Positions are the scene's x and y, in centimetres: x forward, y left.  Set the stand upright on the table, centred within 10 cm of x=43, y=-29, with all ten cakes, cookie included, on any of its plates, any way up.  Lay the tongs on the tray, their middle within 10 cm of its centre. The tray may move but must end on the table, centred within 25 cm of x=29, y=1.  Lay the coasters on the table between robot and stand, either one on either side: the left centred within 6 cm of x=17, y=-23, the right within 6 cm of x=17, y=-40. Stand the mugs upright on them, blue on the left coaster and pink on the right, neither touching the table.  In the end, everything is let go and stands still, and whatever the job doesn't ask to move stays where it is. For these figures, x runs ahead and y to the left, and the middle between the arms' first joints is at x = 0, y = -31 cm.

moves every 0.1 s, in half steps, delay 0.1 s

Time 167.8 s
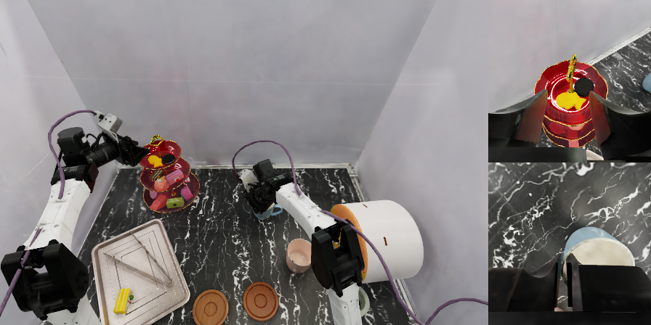C546 R511694380462585536565497576007 L418632403557514581582500442057

R495500512501502497494
R495502512501502497494
R500482506
R507464502
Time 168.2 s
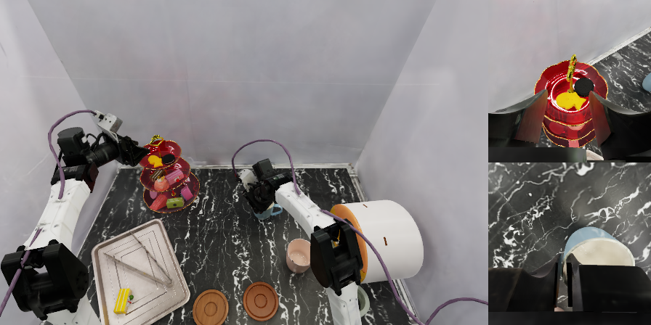C546 R511694381462585535565497576007 L418632403557514581582500442057

R511442496
R513422494
R510418497507502502494
R511424496509500501494
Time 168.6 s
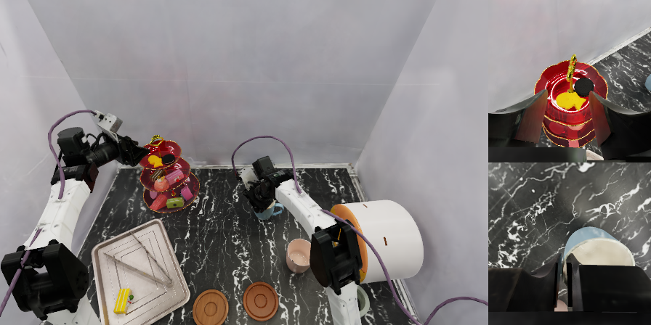C546 R512690379463587533565499576007 L418632403557514581582500442057

R510438497509500501494
R508446500509500503494
R508446504511500503494
R505444509514500504494
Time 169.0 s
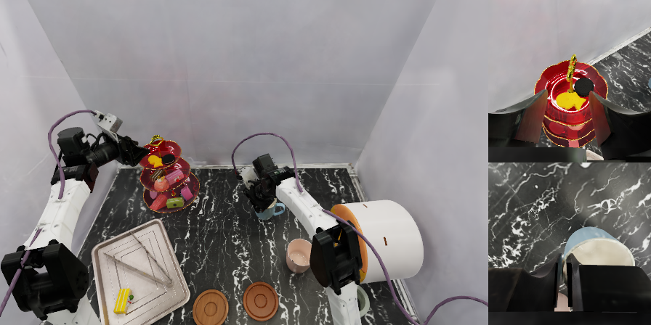C546 R513689378464588531565500576007 L418633403557514581582500442057

R505444511516502503494
R504444513516502503494
R504444511516500505494
R504450511514500504494
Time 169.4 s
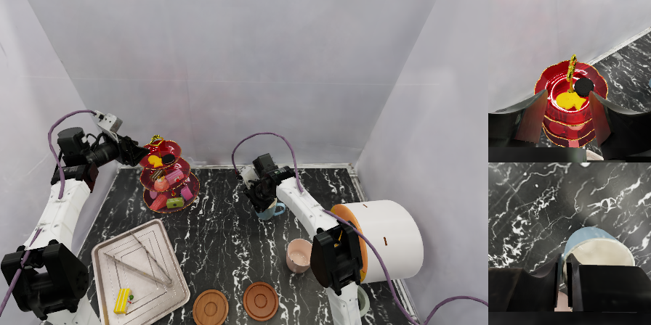C546 R513687378464587533565499576007 L418633403557514581582500442057

R503466510509500503494
R500488508
R499510504
R500522500
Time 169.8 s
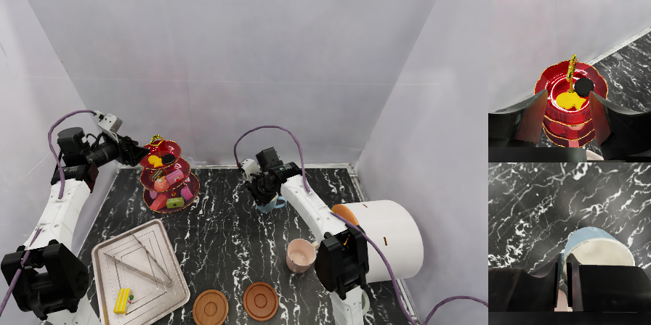C546 R513680379462584538565496576007 L418633403557514581582500442057

R498520501
R500520500
R500520500
R500520500
R498520501
R498520501
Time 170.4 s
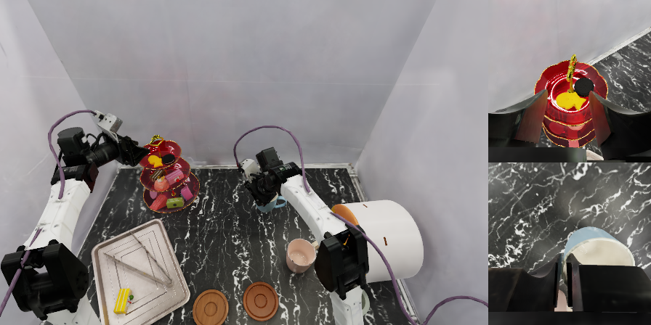C546 R513680379462584538565496576007 L418633403557514581582500442057

R497516499
R499510498
hold
hold
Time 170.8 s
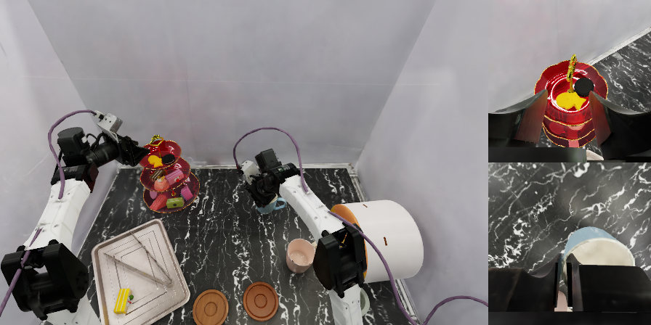C546 R513682379462585536565496576007 L418633403557514581582500442057

hold
R483498474500504500494
R469496449501506502494
R444488407503512501494
R418462377506516505494
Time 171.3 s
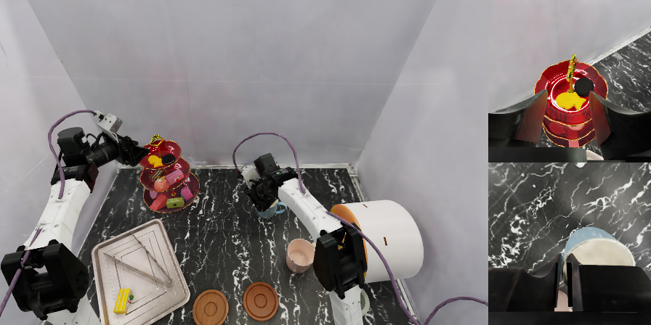C546 R513690373467589532566497575007 L418633403557514581582500442057

R400438366513522508494
R396432369516526512494
R408448374514532510494
R420466376509536508494
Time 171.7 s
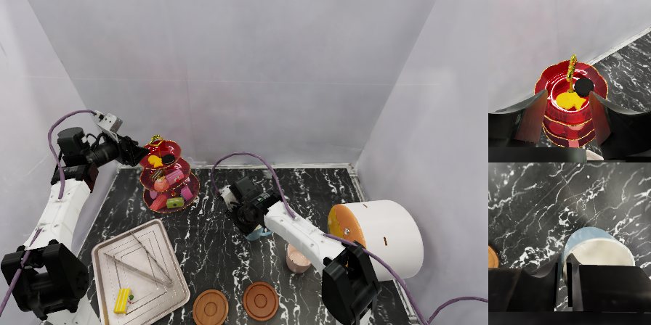C546 R495684349465587536567496574007 L418633403557514581582500442057

R426478376506538505494
R430480375506540505494
R431476373506540505494
R433476366504540505494
